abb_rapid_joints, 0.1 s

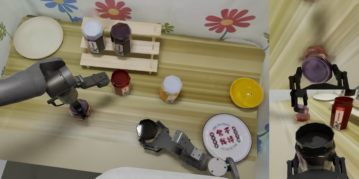R joints -23 13 -14 -90 -5 -16 46, 270 16 45, 39 89 -24, 92 -40 0, 71. L joints -94 57 129 -107 -87 55 5, 328 273 63, 1 0 -100, -76 -65 -1, 72. Camera 125 44 892, 34 4 -94, 12 -99 0
T_ROB_R: MoveAbsJ [-23.0,12.7,-14.4,-89.6,-5.0,-16.3,46.0], vmax, fine, tool0;
T_ROB_R: g_MoveTo 70.7;
T_ROB_L: MoveAbsJ [-94.1,56.9,128.8,-107.2,-86.7,55.5,4.9], vmax, fine, tool0;
T_ROB_L: g_MoveTo 72.4;

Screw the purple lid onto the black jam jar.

T_ROB_R: g_MoveTo 58.0;
T_ROB_L: MoveAbsJ [-93.7,56.7,129.5,-106.3,-85.2,54.4,3.3], vmax, fine, tool0;
